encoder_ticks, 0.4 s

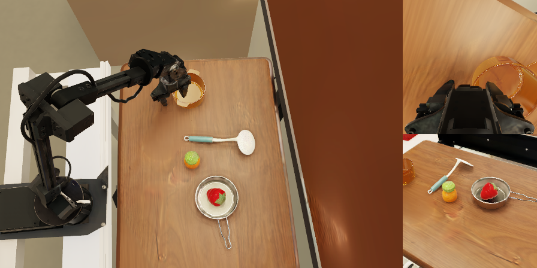R joints 44 22 14 3 55 -72, 243 234 36, -1 -1 -100, 92 39 -1, 44. Camera 277 -122 829, 3 30 -95, 100 -10 0
2547,2303,2209,2087,2674,1227,44

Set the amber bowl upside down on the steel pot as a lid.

2510,2280,2153,2163,2807,1162,44
